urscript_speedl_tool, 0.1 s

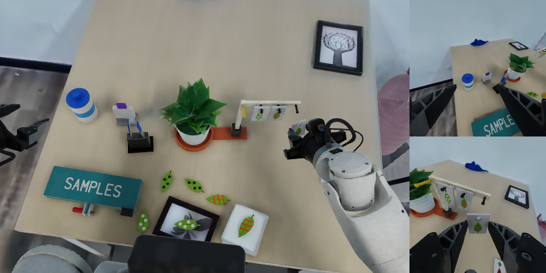R 244 819 410, -18 62 77, 94 -11 31, 37. L -393 703 389, 39 57 72, 89 -1 -46, 80. Camera 988, 0 90 43, 100 0 0

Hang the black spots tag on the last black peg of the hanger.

speedl(in_tool([0.034, -0.019, 0.011, 0.11, 0.11, 0.62]), a=5) # right
rq_move(157) # right
speedl(in_tool([0.000, 0.000, 0.000, 0.00, 0.00, 0.00]), a=5) # left
rq_move(0) # left
